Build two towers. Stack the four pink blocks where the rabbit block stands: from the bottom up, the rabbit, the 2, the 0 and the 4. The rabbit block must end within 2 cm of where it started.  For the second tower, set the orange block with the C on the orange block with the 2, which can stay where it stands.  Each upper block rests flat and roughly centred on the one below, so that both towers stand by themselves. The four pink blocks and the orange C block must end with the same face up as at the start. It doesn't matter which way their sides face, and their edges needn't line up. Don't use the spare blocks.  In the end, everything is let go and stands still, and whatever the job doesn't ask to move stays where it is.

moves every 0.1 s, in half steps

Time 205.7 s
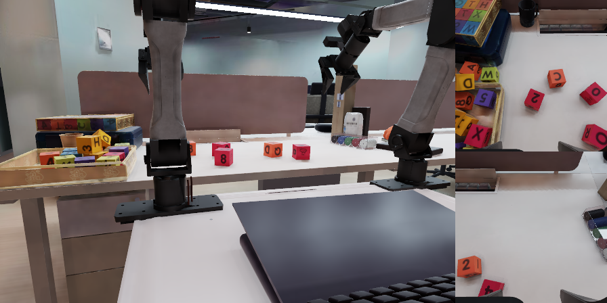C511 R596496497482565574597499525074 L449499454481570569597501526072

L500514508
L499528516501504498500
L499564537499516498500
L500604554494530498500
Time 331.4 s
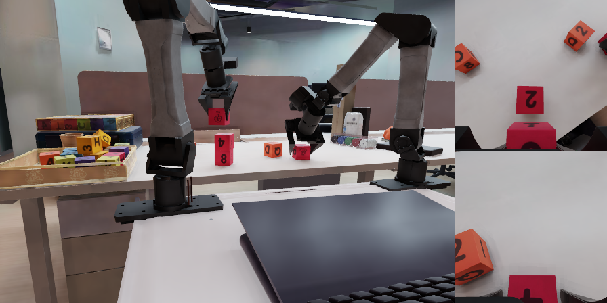C511 R568551490496564577600499506074 L493519452515583553596501473046

L506452516
L506446521
L504456514
L501506502489502501490
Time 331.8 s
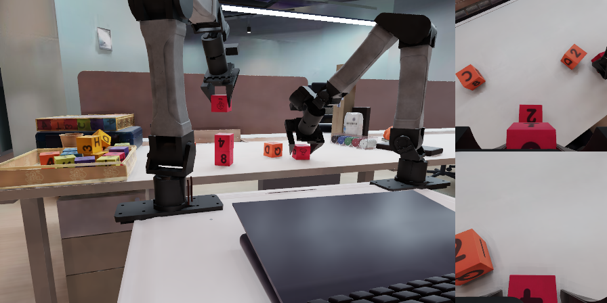C511 R568551490496564577600499506074 L494509459516579559596501473046

L499550496487504502490
L499562489484504504490
L500558487489506503490
L501540490491506502490
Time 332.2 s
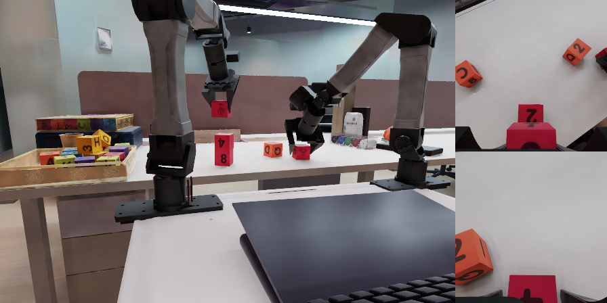C511 R568551490496564577600499506074 L494514460515582556596501473046

L501528490496504501490
L500520492496504501490
L499522489496504501490
L498522487493504502490
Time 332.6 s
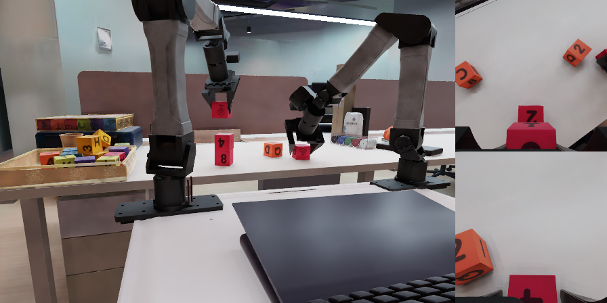C511 R568551490496564577600499506074 L495514460515581556596501473046

L498522485493504502490
L500518487493504502490
L499512489496504501490
L500506494
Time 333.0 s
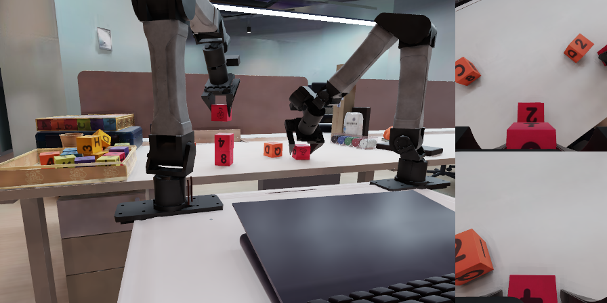C511 R568551490496564577600499506074 L494516459515582555596501472046

L502504494
L503500497
L503498497
hold
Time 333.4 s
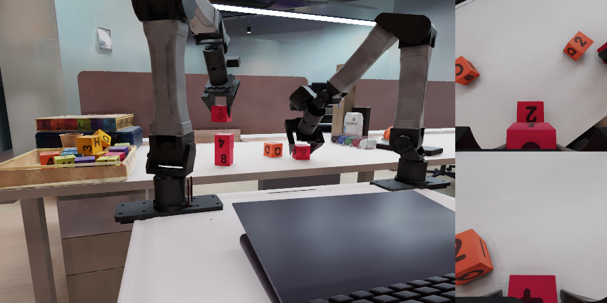C511 R568551490496564577600499506074 L494517459516583554596501471046

hold
hold
hold
L494480477
L488462457
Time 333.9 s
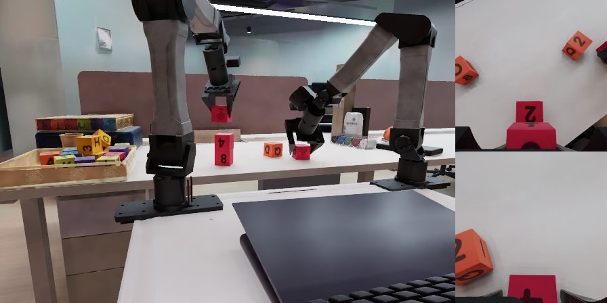C511 R568551490496564577600499506074 L494517458516583553596500471046

L485458447
L485456447
L491480468506498500490
L494508484507496498490
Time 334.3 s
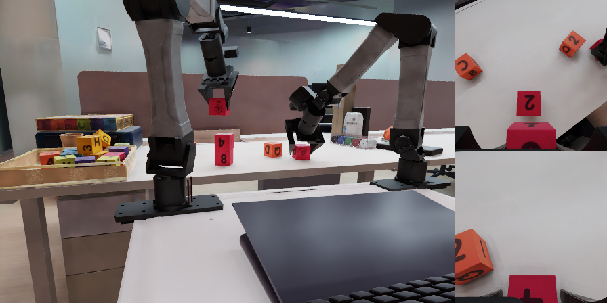C511 R568551490496564577600499506074 L493512452517582555596500471046

L496518493506496500490
L497510503509496498490
L500504515509496498490
L500510521504494499490
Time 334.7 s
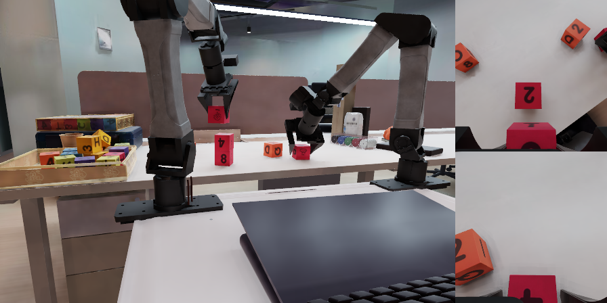C511 R568551490496564577600499506074 L492517450516583553596500471046

L501508519
L501506517
L500506515
L500504513
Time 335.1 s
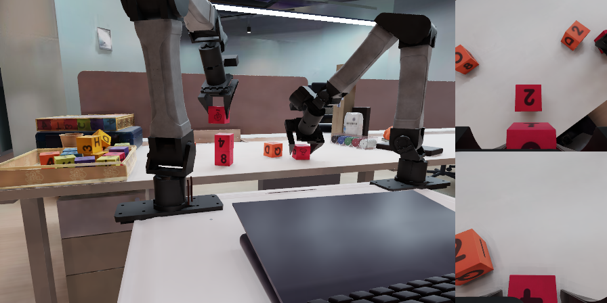C511 R568551490496564577600499506074 L493517451516583553596500471046

L499504510
L499504510
L499504510
L498504508
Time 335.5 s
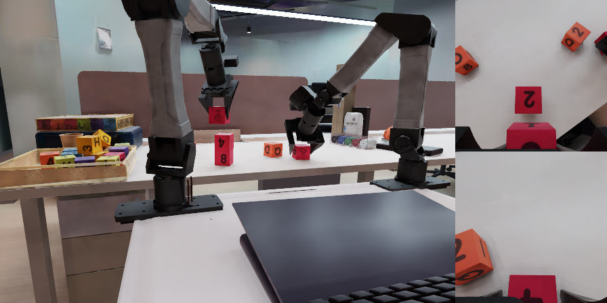C511 R568551490496564577600499506074 L493518452516583554596500471046

L499502504
hold
hold
hold
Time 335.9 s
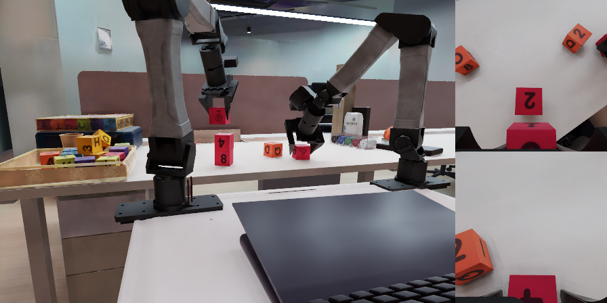C511 R568551490496564577600499506074 L493518452516583554596500472046

hold
hold
L500480506
L502460513
L504450520
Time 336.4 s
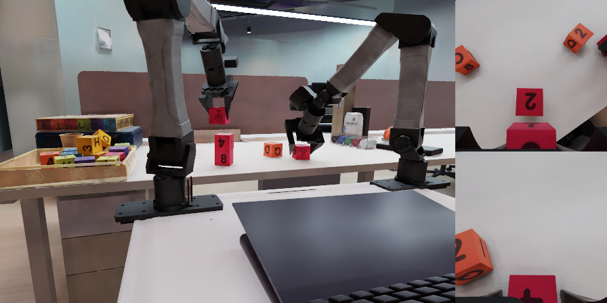C511 R568551490496564577600499506074 L493518453515583553596500473046

L505440525
L504478520500502500490
L504518514498504501490
L503534505495504503490
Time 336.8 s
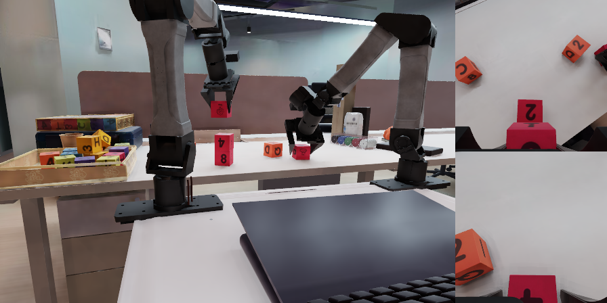C511 R568551490496564577600499506074 L494514457516582555596500473046

L501532504498506501490
L501516504
L502502507
L502498507
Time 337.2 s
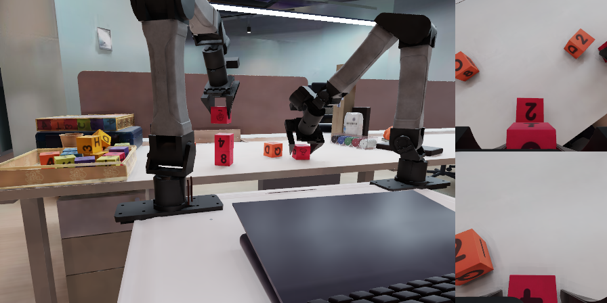C511 R568551490496564577600499506074 L494518457515583553596500473046

L501498504
hold
hold
hold
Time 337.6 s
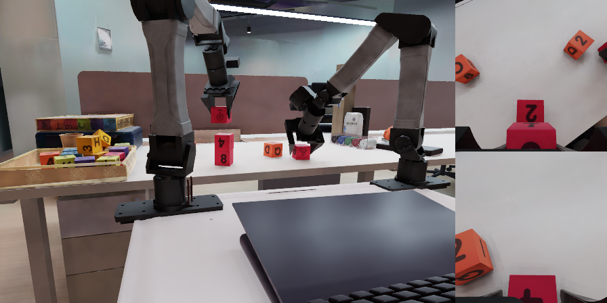C511 R568551490496564577600499506074 L494518458515583554596501471046

hold
hold
hold
hold
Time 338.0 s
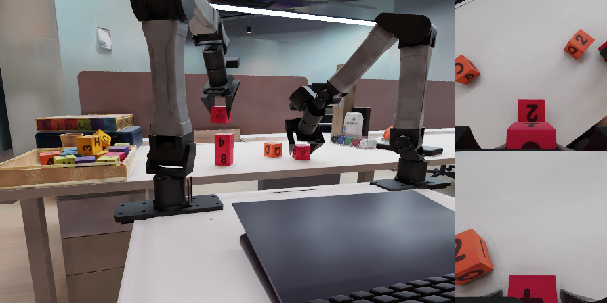C511 R568551490496564577600499506074 L494518458515583554596502471046

hold
hold
L498468485502500499490
L494436473507500498490
L492430464507498498490
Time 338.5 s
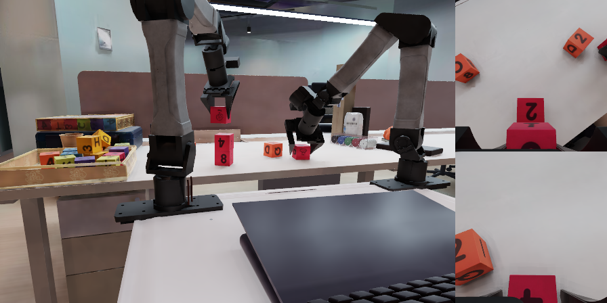C511 R568551490496564577600499506074 L493517456516583553596501471046

L489424459509500497490
L492460470509500497490
L494500477507500498490
L497518482
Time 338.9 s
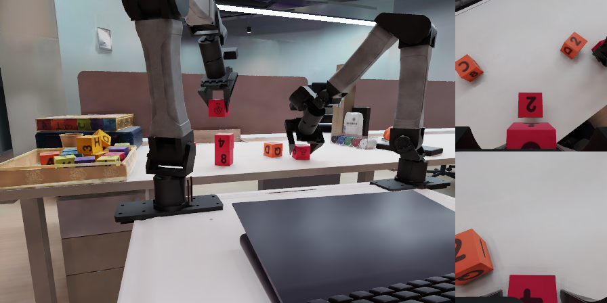C511 R568551490496564577600499506074 L492514453516581556596501471046

L498518487
L501508502502500499490
L503510511502500501490
L503508509
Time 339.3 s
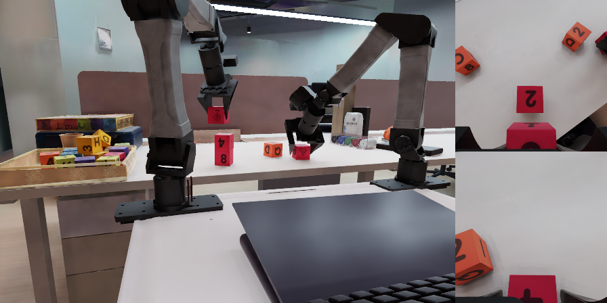C511 R568551490496564577600499506074 L492518452516583554596501471046

L502508507
L501506504
L501502502
hold
